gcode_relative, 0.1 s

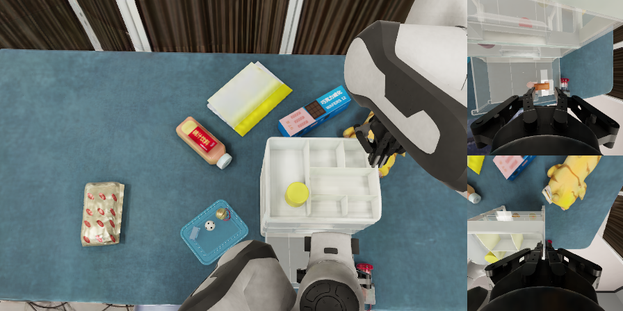R 445 -267 241, -35 -2 -94, 7 -100 0, 5. L 240 -220 89, 20 -26 -94, 0 -96 27, 45. Camera 184 -22 852, 37 4 -93, 9 -100 -1

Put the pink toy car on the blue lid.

T1 G91 G1 X0.0 Y0.0 Z0.0 A0.0 B0.0 C0.0 S0.0
T2 G91 G1 X1.3 Y-1.6 Z-4.9 A0.0 B0.0 C0.0 S65.6
